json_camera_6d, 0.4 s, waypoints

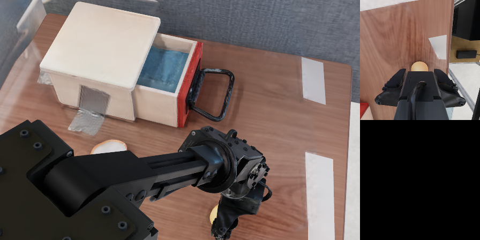R 62 123 606, 0 53 85, -28 81 -51, 50. Camera 612, 0 -53 -85
{"arm": {"position": [0.062, 0.123, 0.606], "rotation": [0.961, 0.238, -0.144, -0.278, 0.813, -0.512], "gripper": 0.050}}

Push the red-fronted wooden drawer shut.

{"arm": {"position": [0.062, 0.115, 0.595], "rotation": [0.961, 0.236, -0.147, -0.278, 0.820, -0.500], "gripper": 0.051}}
